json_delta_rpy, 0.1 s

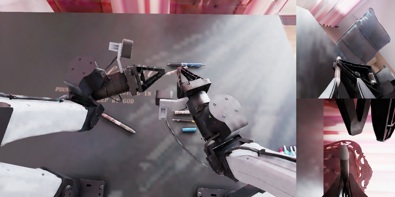R 326 -71 159, 92 39 -8, 8 3 100, 7. L 311 -9 178, 37 -93 -1, -61 -25 75, 22. Camera 59 -11 557, 41 6 -91, 7 -100 -3

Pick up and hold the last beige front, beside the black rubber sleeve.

{"right": {"position": {"x": -0.2, "y": 0.3, "z": -0.8}, "rotation": {"roll": 0.1, "pitch": 0.1, "yaw": -0.1}, "grip": 0.00}, "left": {"grip": 0.23}}
